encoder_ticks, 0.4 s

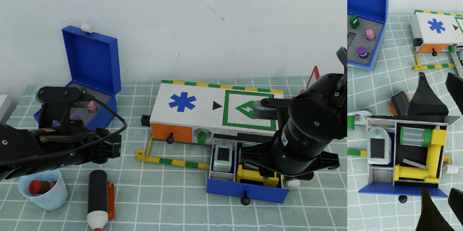R joints 35 94 -59 -8 52 40, 277 -139 98, 21 -2 -98, -12 -99 -1, 30. L joints -16 78 -38 -45 15 36, 322 160 147, 63 -38 -68, -33 -92 20, 34. Camera 10 22 557, 66 3 -75, 0 -100 -4
2444,3113,1377,1960,2644,2499,30,1871,2934,1610,1531,2214,2457,34

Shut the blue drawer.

2546,3078,1509,1902,2536,2580,0,1871,2934,1610,1531,2214,2457,34
